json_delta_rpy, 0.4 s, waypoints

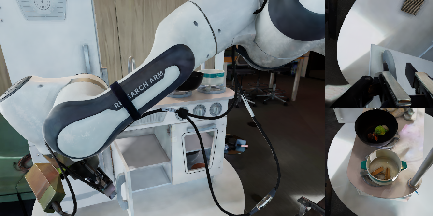R 450 475 289, 12 -40 -91, 96 28 0, 32. Camera 1 543 669, 83 -45 -32, -48 -87 -3

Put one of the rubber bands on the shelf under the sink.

{"arm": {"position": {"x": -3.7, "y": 23.3, "z": 33.1}, "rotation": {"roll": -0.2, "pitch": -0.1, "yaw": 1.2}, "grip": 0.36}}
